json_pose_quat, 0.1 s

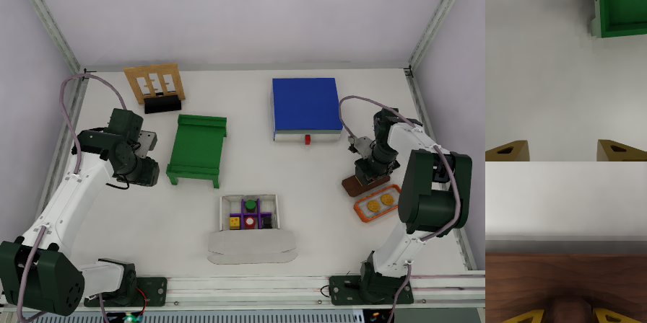R 299 -345 30, 0 0 -100, 42 -91 0, 20. L 249 257 154, 25 -5 -97, -18 -98 0, 31. Camera -168 6 954, 50 0 -87, -1 -100 -1
{"right": {"position": [0.299, -0.345, 0.030], "rotation": [0.002, -0.976, -0.216, -0.001], "gripper": 0.020}, "left": {"position": [0.249, 0.257, 0.154], "rotation": [0.011, 0.988, -0.088, 0.129], "gripper": 0.031}}

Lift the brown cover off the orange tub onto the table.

{"right": {"position": [0.302, -0.340, 0.022], "rotation": [-0.001, -0.977, -0.213, -0.003], "gripper": 0.014}, "left": {"rotation": [0.011, 0.988, -0.088, 0.130]}}
